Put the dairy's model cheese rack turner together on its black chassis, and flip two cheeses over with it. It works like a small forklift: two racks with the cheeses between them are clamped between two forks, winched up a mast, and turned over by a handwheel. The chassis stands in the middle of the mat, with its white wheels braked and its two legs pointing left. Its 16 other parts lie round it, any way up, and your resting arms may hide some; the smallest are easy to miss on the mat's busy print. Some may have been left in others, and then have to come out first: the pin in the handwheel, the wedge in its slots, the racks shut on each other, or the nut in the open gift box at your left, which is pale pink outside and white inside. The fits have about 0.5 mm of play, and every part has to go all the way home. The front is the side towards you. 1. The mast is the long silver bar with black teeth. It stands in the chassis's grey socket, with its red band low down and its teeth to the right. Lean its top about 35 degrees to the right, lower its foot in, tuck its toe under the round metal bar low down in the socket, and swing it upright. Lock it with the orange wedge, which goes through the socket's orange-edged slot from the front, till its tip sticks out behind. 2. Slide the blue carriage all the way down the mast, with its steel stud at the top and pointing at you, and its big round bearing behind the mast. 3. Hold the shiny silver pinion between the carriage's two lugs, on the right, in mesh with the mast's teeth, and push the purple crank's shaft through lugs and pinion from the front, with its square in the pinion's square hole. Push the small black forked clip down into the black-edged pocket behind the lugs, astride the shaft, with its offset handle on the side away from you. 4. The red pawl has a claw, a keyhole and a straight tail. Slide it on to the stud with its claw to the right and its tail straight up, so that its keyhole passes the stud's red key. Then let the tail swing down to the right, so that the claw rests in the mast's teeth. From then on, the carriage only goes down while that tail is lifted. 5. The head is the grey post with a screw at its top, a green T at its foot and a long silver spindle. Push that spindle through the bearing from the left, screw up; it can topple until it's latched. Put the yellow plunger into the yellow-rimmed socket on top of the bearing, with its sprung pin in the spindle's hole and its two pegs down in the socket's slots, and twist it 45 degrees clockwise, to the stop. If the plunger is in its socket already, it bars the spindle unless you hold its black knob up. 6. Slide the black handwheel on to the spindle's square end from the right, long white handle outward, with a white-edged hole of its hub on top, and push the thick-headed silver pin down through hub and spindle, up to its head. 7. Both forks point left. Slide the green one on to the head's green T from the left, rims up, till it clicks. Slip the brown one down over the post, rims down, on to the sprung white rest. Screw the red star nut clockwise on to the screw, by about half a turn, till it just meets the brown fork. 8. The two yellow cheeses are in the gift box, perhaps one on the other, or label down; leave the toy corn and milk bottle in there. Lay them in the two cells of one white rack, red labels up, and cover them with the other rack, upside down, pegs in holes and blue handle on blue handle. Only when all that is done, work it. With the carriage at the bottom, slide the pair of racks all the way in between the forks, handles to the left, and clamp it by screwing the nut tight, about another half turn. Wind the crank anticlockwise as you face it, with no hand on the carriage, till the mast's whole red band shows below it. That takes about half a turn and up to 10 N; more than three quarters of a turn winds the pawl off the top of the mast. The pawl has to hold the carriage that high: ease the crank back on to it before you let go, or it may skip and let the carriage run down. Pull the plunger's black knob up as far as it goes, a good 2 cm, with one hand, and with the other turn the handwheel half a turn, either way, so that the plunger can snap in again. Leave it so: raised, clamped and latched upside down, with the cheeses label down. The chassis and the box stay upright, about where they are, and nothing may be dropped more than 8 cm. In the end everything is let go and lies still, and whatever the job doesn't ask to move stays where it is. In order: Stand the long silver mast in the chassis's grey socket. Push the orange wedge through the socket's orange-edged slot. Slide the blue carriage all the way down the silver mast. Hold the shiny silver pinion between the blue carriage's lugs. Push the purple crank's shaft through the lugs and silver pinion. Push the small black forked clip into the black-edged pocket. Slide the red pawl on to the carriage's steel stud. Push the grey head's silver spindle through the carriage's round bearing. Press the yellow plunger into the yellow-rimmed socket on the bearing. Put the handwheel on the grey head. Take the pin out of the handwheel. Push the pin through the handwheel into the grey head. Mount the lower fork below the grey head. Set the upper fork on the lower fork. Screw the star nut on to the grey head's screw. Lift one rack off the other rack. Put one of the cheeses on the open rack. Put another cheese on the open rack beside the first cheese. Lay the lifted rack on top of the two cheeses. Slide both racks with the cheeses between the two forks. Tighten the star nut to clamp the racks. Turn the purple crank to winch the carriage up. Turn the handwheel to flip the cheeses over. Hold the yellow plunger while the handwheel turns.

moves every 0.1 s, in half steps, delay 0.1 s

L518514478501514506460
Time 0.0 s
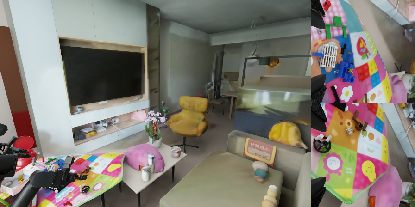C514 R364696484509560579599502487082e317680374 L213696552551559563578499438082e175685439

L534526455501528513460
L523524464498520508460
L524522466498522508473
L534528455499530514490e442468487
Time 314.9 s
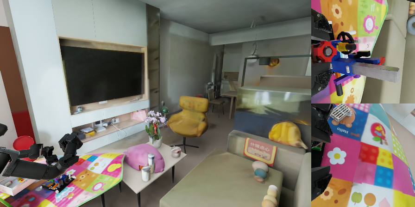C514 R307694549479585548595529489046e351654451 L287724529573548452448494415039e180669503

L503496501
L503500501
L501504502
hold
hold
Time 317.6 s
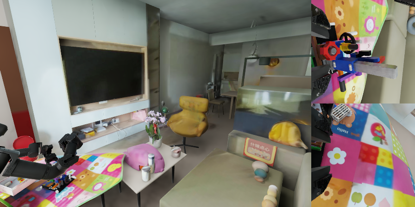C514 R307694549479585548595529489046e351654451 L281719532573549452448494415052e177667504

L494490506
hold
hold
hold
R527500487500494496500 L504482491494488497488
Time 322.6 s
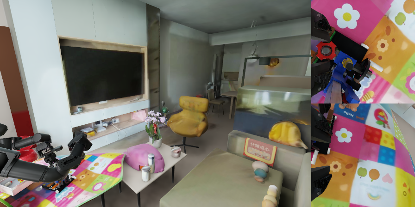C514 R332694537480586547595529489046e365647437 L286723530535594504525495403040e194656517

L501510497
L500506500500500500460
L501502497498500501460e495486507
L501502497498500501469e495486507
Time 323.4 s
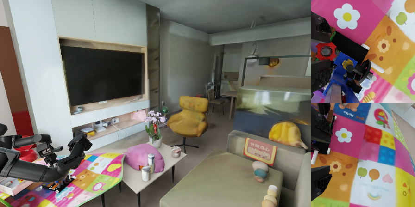C514 R332694537480586547595529489046e365647437 L286724530536593502520494402032e193651520

L499502498502538499490
L498502497502540499490
L498502497502540499490e495446524
L499502498501540497490
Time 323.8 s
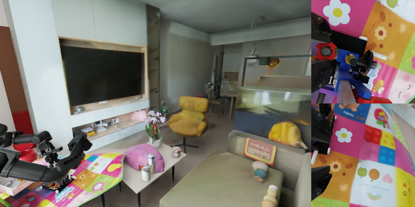C514 R332694537480586547595529489046e365647437 L286724530536593492492494400031e192643524

L499502498499538498490
L498504497500538500490
L498504497502540499490
L498504497501540497490
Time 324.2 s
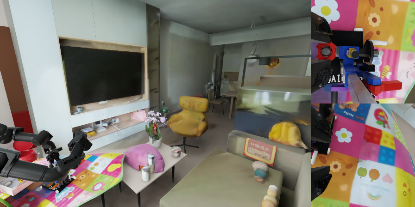C514 R332694537480586547595529489046e365647437 L286725530533592481465494407031e192635526

L498504497499538498490
L498504497500538500490
L498504497502540499490
L498504497499540498490e512504500
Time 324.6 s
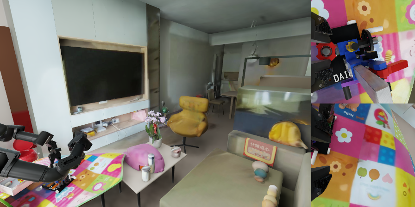C514 R332694537480586547595529489046e365647437 L286725529528592472440495420031e194632527

L498504497499538498490e513508499
L498504497499536498490
L498504497499538498490
L498504497499540498490
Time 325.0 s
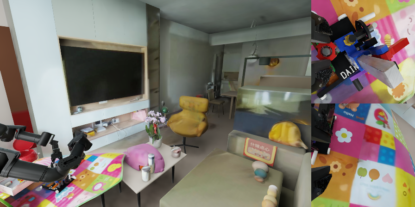C514 R332694537480586547595529489046e365647437 L286725529521591465420495440031e198633527

L498504497500538500490
L498504497500538500490
L498504497499538498490
L496504498499538498490e533520493
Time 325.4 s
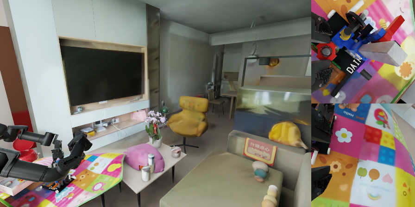C514 R332694537480586547595529489046e365647437 L286725529511591460406496465031e203634527

L498504497500522500490e519516494
hold
hold
L498502497
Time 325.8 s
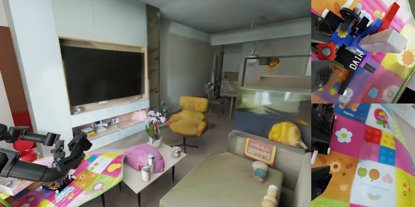C514 R332694537480586547595529489046e365647437 L285725529508591459404497474031e206635526

L498502497
L498502497
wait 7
L498502497500500500514
L498502497500500500509
L499502498498500501507
hold
hold
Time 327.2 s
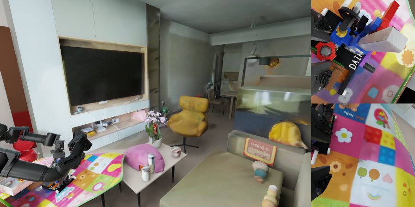C514 R332694537480586547595529489046e365647437 L285725529507591459404496474038e206636526

hold
hold
L501482502
L501468502
L503474505
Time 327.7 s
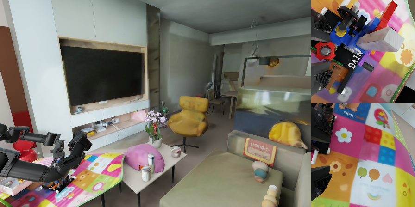C514 R332694537480586547595529489046e365647437 L285723528507591458403496474038e206635526

L500490504
hold
hold
L500498504
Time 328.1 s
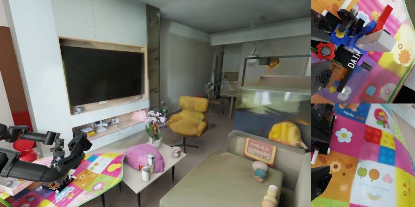C514 R332694537480586547595529489046e365647437 L285721528507591458403496474038e206634527

L500498504
hold
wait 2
L476500518505494502500
L452502537510488506500
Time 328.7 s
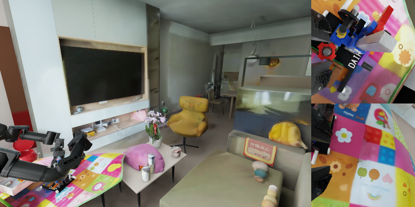C514 R332694537480586547595529489046e365647437 L284721530508591460404496473038e204633527

L438504549513484506500
L461502529509490504500
L461506529510490506534
L453510536514488508534
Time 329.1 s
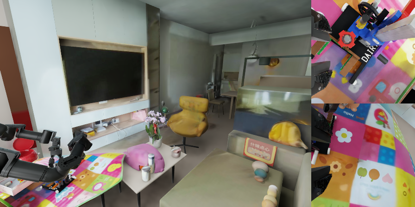C514 R332694537480586547595529489046e365647437 L275722537507594467407494464046e195631528

L439512546517484509526e454500496
L462508526510490506511e468506495
L464514522510490506500
L455522530517488509500
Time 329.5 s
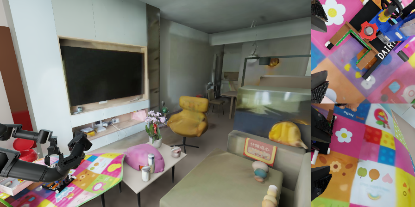C514 R332694537480586547595529489046e365647437 L265724545505597477411494455072e189630527

L446524538519486510500
L447524537520488511500
L447528540523488512500
L456526532519488510500
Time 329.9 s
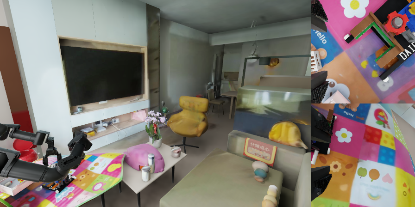C514 R332694537480586547595529489046e365647437 L254729553498600493417494445072e184630526

L455530530520490511500
L455532530521490513500e492520493
L459532521518492511500e493524492
L477522508509496504500
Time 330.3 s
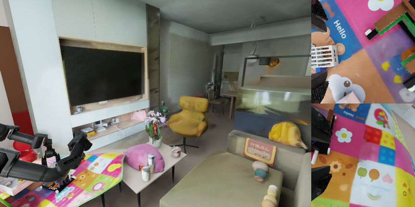C514 R332694537480586547595529489046e365647437 L246734560490599507422497438072e183631526

L482518508509496504500
L480518514510494506500
L482520508508496507500
L486516508507498505500
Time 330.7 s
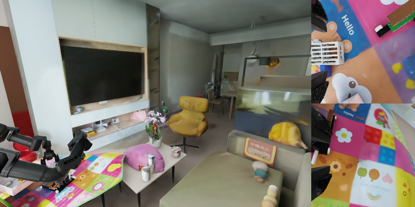C514 R332694537480586547595529489046e365647437 L242737562487598513424498435072e182633525

L488514507506498503500
L491512505506498503500
L493510504
L494510501504500502500
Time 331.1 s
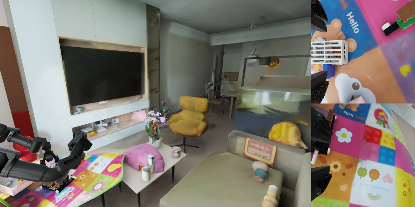C514 R332694537480586547595529489046e365647437 L240739564484597516425499434072e183634525

L493510504
L495510503504500502500
L495508503
L497506499
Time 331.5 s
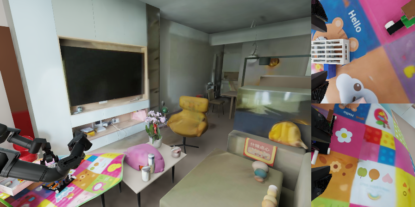C514 R332694537480586547595529489046e365647437 L238740565483597518425499433072e184635525

L500504500
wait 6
L497516502
L493530504
L490544506
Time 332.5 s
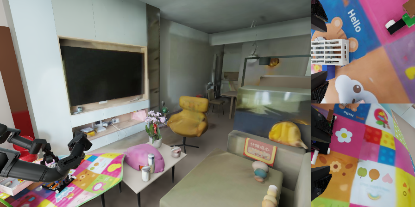C514 R332694537480586547595529489046e365647437 L238743566483597519425500434072e184637525

L490546506
L492534502
L496514498498500501460
L499502498500500500460
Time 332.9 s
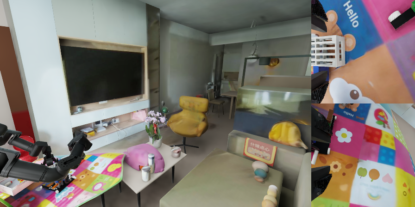C514 R332694537480586547595529489046e365647437 L237750567483597519425500434068e186640524

L500500500500500500460
L500500500500500500460
L500500500500500500460
L500500500500500500460
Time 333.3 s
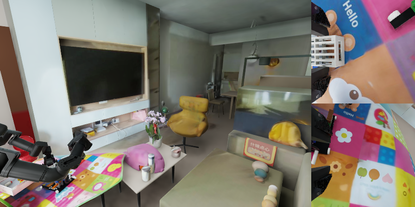C514 R332694537480586547595529489046e365647437 L237750567483597519425500434055e186639524

L500484500
L500468500
L499458503
L500456504
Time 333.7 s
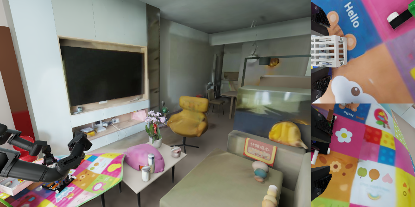C514 R332694537480586547595529489046e365647437 L237745566483597519425499434055e184638524

L500474504
L500488504
L498496501
hold
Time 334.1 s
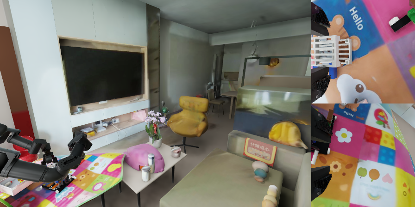C514 R332694537480586547595529489046e365647437 L237742566483597519425500434055e182636524

L499498503
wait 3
L478504522498498497490
L455510539497500495490
L445512545497498495490
L446510535495500496490
